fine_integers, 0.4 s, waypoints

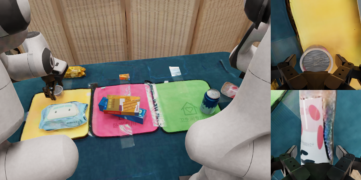R 378 -555 29, 0 0 -100, 74 -67 0, 85. L 500 352 21, 0 -1 -100, -98 20 0, 85. Camera -183 -1 771, 66 -3 -75, -7 -100 -2
37841,-55515,2876,-28726,-12693,-80,8494,50032,35193,2069,19806,-24313,76,8480

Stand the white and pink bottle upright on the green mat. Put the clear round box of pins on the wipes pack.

37862,-55534,2887,-28762,-12619,-101,4032,50043,35151,2076,19838,-24357,-51,4099
